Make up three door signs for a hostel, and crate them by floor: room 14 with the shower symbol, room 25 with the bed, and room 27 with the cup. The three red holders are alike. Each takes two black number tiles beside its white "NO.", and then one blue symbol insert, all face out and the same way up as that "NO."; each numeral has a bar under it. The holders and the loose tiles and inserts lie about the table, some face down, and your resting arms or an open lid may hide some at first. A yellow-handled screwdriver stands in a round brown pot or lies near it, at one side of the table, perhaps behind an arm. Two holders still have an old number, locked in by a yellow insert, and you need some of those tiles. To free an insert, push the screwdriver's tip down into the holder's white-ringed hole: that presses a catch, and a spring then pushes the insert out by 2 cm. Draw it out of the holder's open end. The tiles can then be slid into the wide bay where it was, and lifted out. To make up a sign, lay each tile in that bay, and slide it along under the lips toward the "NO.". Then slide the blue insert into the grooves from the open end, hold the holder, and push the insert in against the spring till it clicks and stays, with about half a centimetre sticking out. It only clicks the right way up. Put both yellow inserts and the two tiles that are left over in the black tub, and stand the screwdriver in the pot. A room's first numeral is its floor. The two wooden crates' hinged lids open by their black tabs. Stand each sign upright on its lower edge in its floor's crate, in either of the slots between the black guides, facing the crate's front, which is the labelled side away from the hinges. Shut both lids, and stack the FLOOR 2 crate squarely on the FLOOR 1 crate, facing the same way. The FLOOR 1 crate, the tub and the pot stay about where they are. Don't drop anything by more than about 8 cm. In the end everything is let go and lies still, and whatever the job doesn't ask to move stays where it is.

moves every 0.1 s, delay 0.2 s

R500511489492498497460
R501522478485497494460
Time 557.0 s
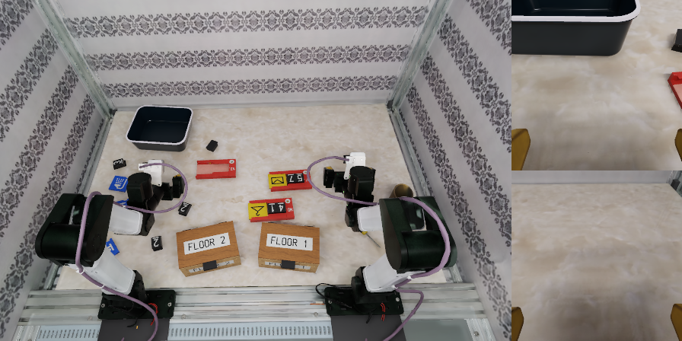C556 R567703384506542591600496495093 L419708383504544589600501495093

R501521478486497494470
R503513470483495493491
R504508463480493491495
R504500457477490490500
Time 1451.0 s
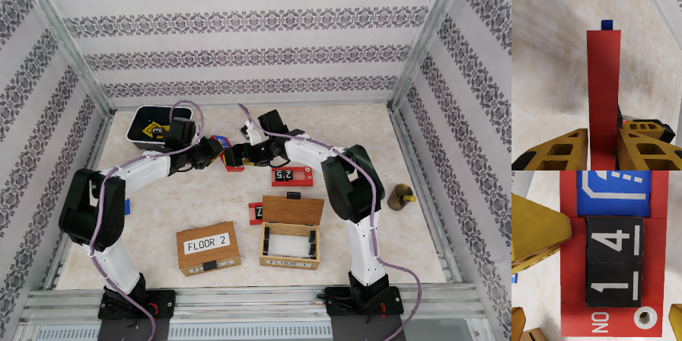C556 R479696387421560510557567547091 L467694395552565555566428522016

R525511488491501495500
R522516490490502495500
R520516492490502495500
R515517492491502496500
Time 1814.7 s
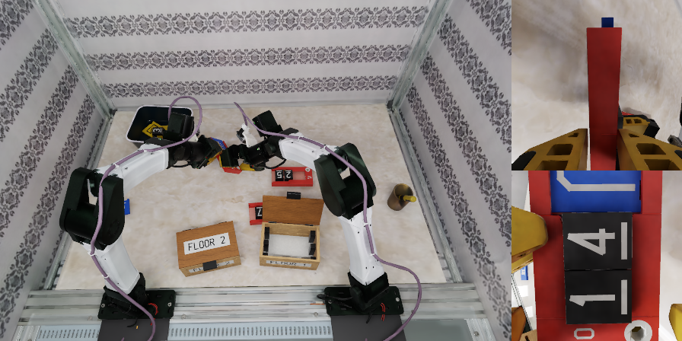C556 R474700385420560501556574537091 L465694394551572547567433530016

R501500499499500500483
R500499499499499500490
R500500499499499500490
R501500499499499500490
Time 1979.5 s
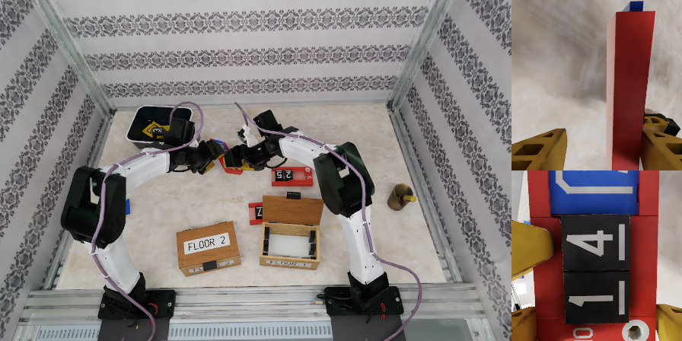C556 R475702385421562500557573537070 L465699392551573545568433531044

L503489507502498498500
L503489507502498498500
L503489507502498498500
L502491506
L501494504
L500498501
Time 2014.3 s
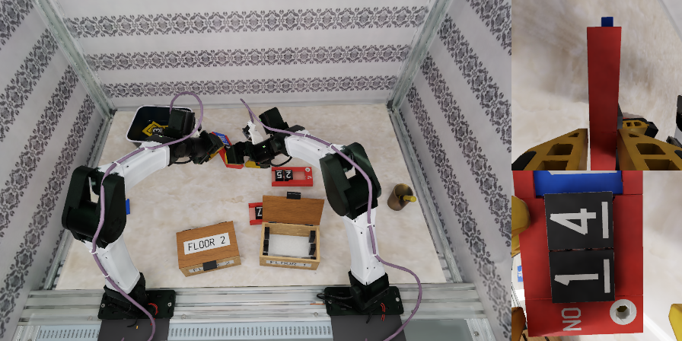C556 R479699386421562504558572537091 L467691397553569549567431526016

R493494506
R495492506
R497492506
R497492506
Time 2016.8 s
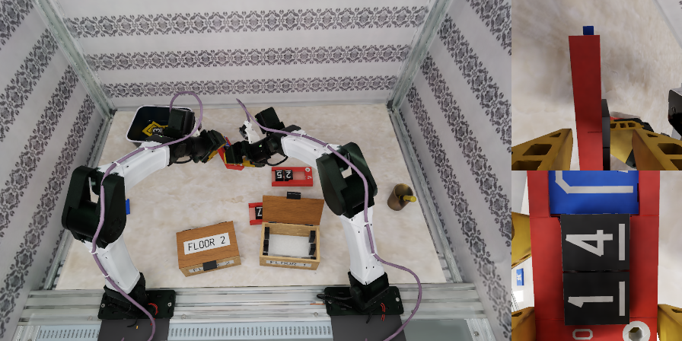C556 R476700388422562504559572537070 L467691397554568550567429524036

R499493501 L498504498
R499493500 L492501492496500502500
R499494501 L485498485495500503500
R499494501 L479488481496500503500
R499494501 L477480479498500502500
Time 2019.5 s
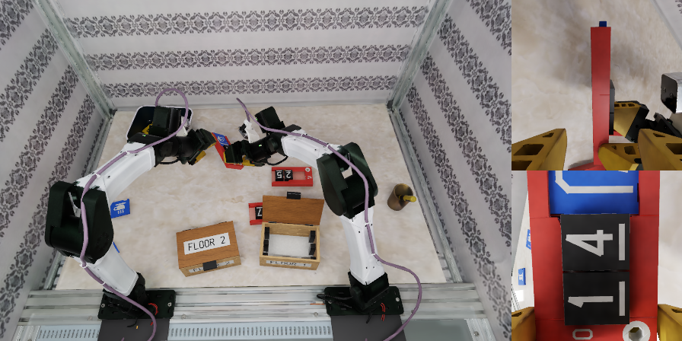C556 R476699388421561504558572538070 L460683391551570550567431527044

hold
hold
L504503505500500499500
L509506510501500498500
L513511512
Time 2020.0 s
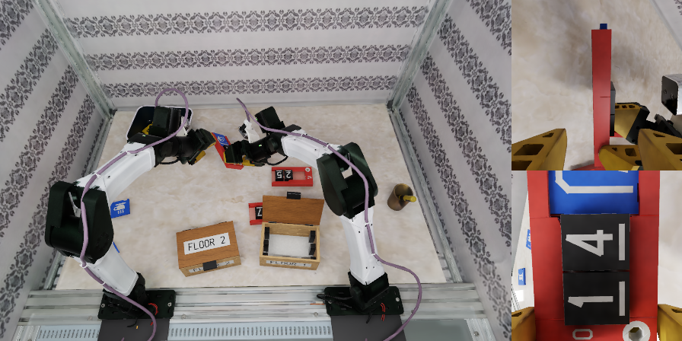C556 R476699388421561504558572538070 L460683391551570551568431527044

L514511511
L513507509500500498500
L510504508
L507502506
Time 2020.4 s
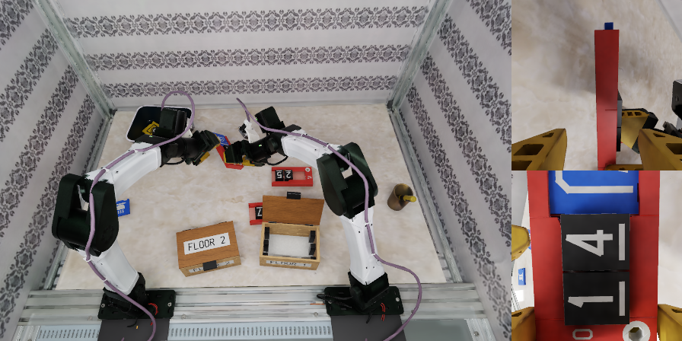C556 R476699388421561504558572538070 L463689394552570550568431525044

L507499506500498497500
L508499506
L508501506499499498500
L508503505
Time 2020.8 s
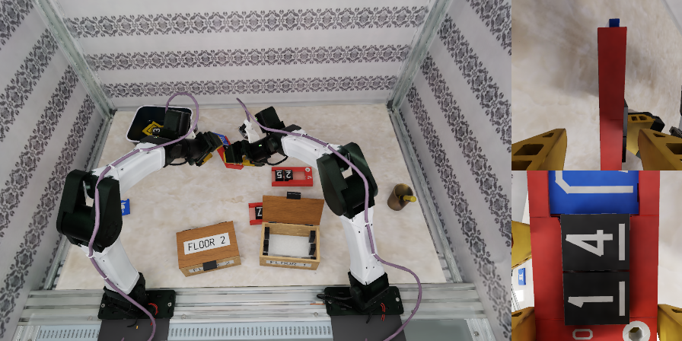C556 R476699388421561504558572538070 L464691395552570549568431525044

L507502505
L505496505
L505492506
L504491505501498498500
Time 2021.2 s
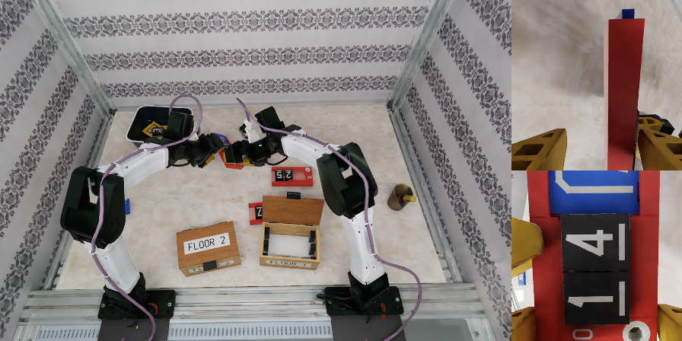C556 R476699388421561504558572538070 L466694395552571548569432526044

L504491505501498498500
L504492505501498498500
L504492505500498497500
L504492505
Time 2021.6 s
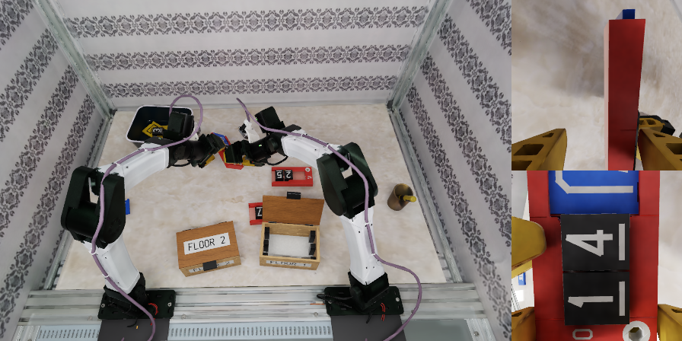C556 R476699388421561504558572538070 L466694395551571548569432526044

L503492505
L502494503
L501497501
hold
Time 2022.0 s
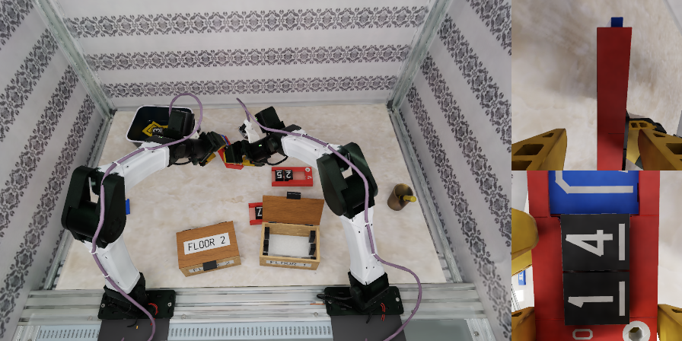C556 R476699388421561504558572538070 L466692396552570549567431528044

hold
L500500500500501501464
L500500500500501501464
L500501499500501501481
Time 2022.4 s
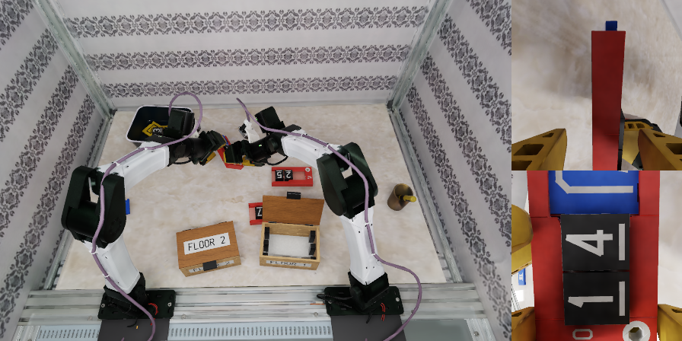C556 R476699388421561504558572538070 L466692396552570549567431528035

L500501499500500500493
L500501499500500500493
L500501499500500500493
hold
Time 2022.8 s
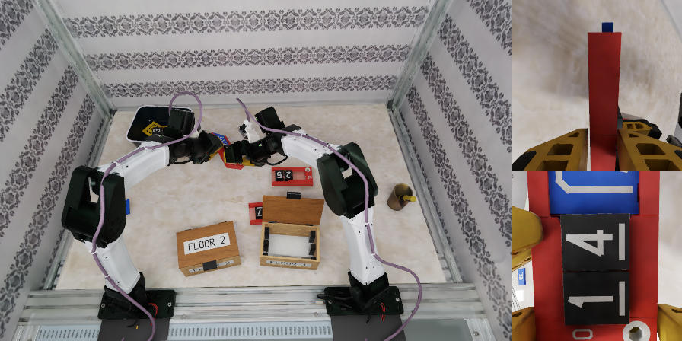C556 R476698388421561504558572538070 L466692397552570550567431527016

hold
R500501500500500500522
R500501500500500500522
R501501500500501499515
R502504499
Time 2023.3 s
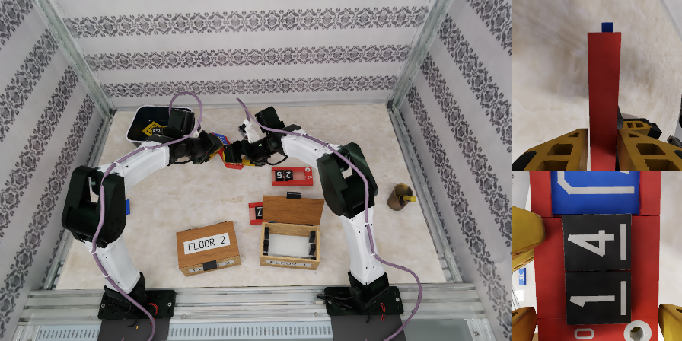C556 R476698388420560505557572539090 L466692397552570549567431527016

R502504499
R502504499
R511502497498500498500
R520499494497500497500
R530493493496500497500
R535491491495500497500
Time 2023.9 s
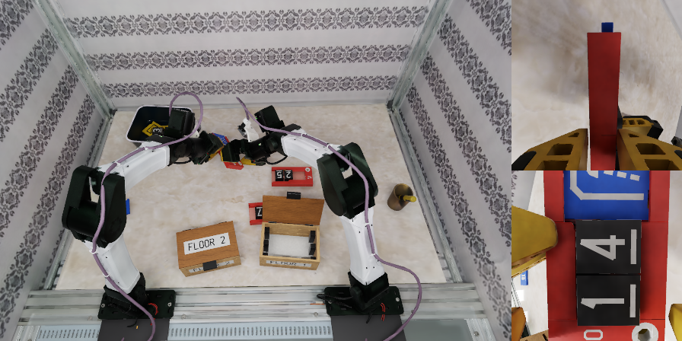C556 R476696388420560505556572540091 L466692397552570549567431527016

R536492491494500497500
R529500489493499497500
R524507489492500496500 L500497501
R520510491492500496500 L500498501
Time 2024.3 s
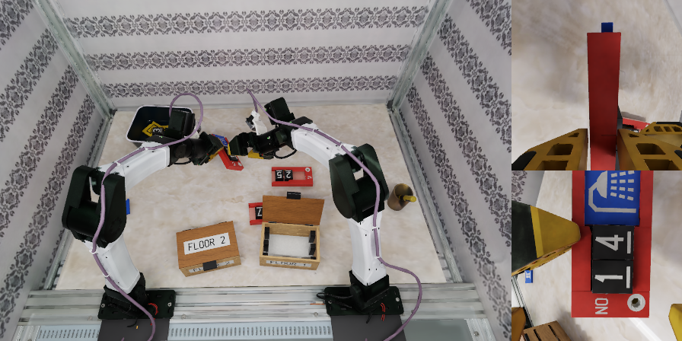C556 R483689389420559507557571541091 L466693396552570549567431528016

R518509492493501497500 L500498501
R512510493494501498500 L500498501
R506511493495500498500 L500498501
R502515492495499498500 L500498501
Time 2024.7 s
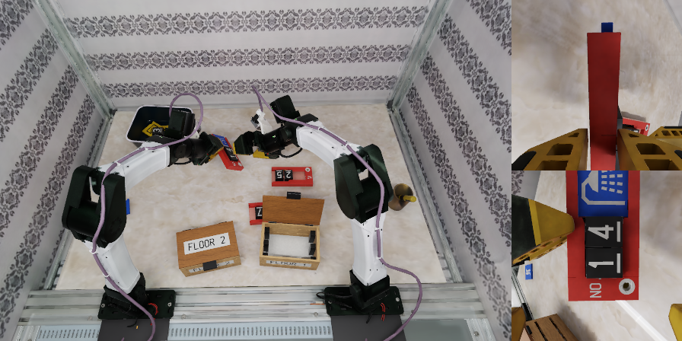C556 R486688388421561507558571539091 L466693396552570549567431528016

R500518492494499498500 L500498501
R499520493494499498500 L500498501
R498520493494499498500 L500498501
R498520493494500498500 L500498501
R500520494494500498500 L500498501
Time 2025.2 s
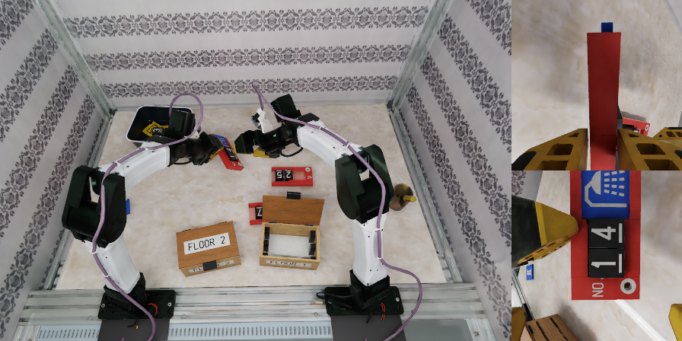C556 R486687388421561507558571540091 L466693396552570549567431528016

R501520495495500498500 L500498500
R502520496495500498500
R502520496495500498500
R502519496495500498500
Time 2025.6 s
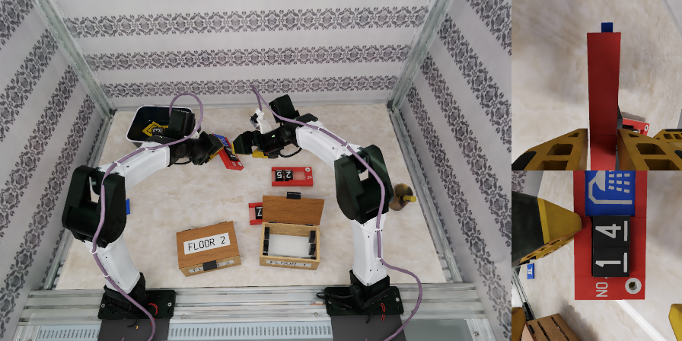C556 R485687387421561506558571540091 L466693396552570549567431528016

R502516498496500498500
R501513499496500499500
R501511500497500499500
R501510500497500499500
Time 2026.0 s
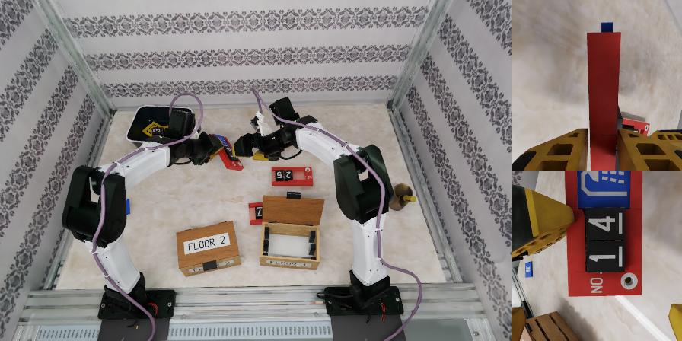C556 R486689387421561505558571539091 L466693396552570549567431528016

R501506500
hold
hold
hold
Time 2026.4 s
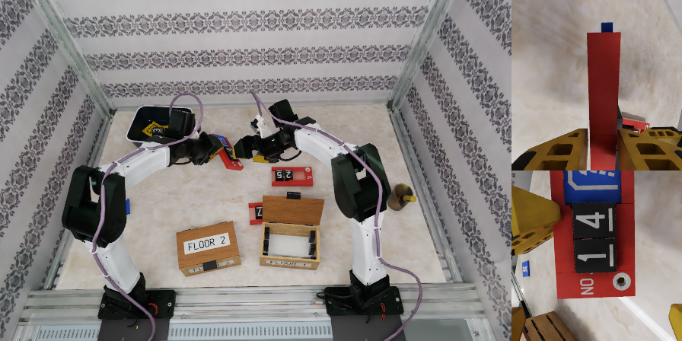C556 R486692387422562504559572537091 L466693396552570549567431528016

hold
R494502502501500501500
R487505505501500502500
R482509505
R479510504
R479506503503499502500
R482502504504499502500
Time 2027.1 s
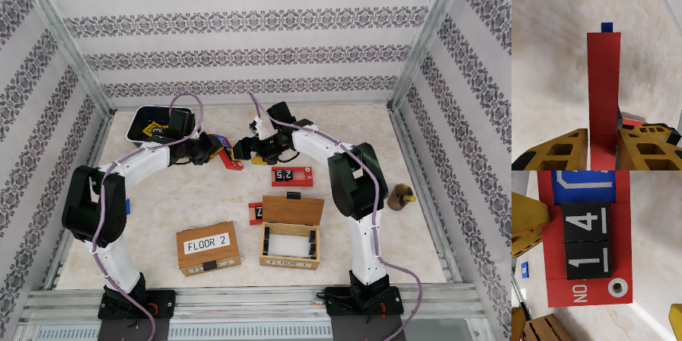C556 R483696386422562502559573535091 L466693396552570549567431528016

R487499506504500502500
R489499506504500501500
R489499505504500501500
R488499505504500501500
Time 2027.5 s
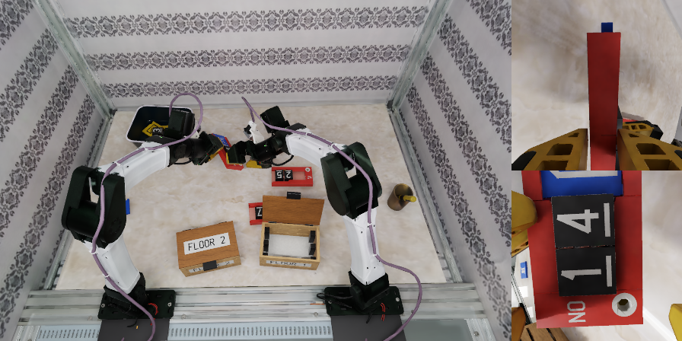C556 R480699386421562501558573535091 L466692396552570549567431527016

R487500504504500501500
R488499505504500501500
R491498506504500500500
R493496506504500500500
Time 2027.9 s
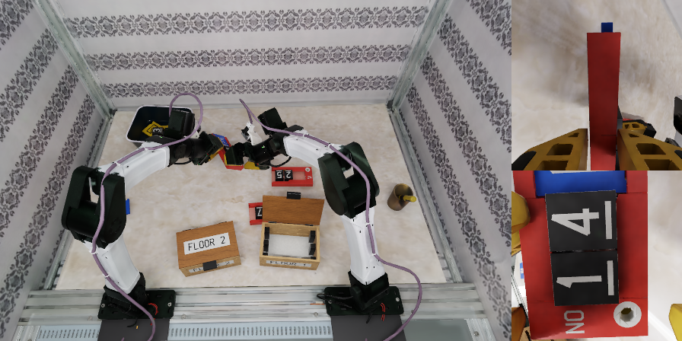C556 R478700385421561500557574535091 L466692396552570549567431527016

R494495507504500500500
R494493507505500501500
R494492507505500501500
R495493506505500500500
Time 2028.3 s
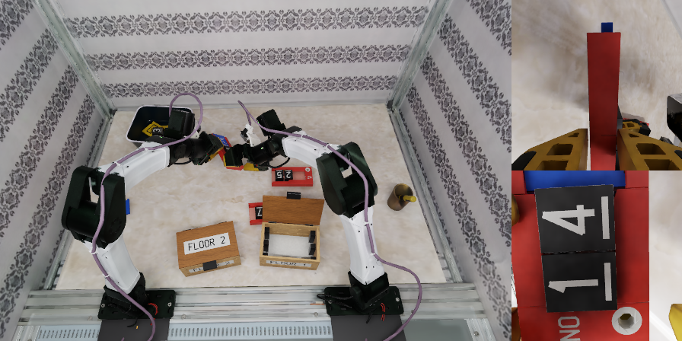C556 R477701385421561500557574535091 L466692396552570549567431527016

R496494505504501500500
R498497505503501500500
R501500503
R502501502
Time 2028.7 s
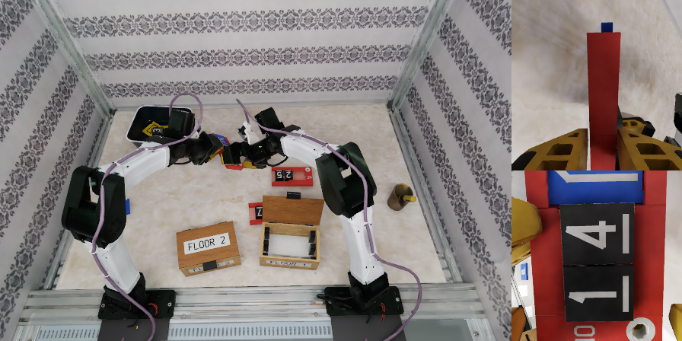C556 R476699386420561501557573538091 L466692396552570549567431527016

R502501501
R502501501
hold
hold
